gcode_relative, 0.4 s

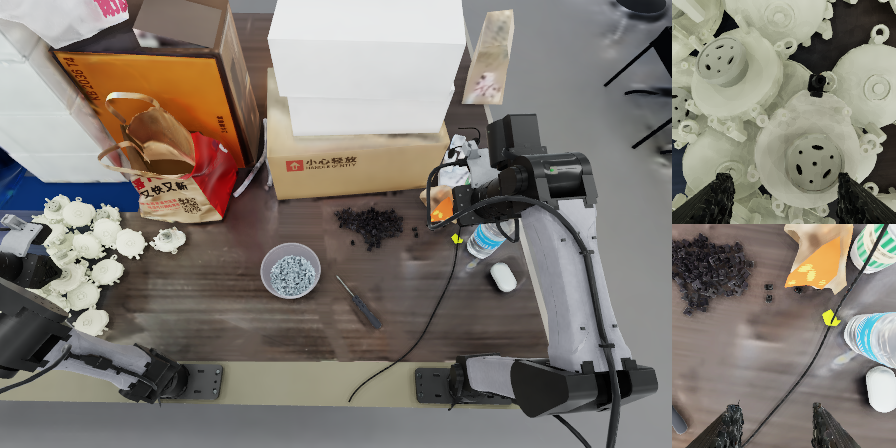R 287 -276 266, 33 6 -94, 15 -99 -1, 35. L 208 593 111, 26 -3 -97, -14 -99 0, 49. Camera -44 -37 858, 45 0 -89, 1 -100 0

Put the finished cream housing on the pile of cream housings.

T1 G91 G1 X8.5 Y38.2 Z-19.4 A-1.0 B2.8 C3.2 S34.0
T2 G91 G1 X-6.5 Y-4.6 Z24.6 A0.2 B0.1 C5.2 S50.1
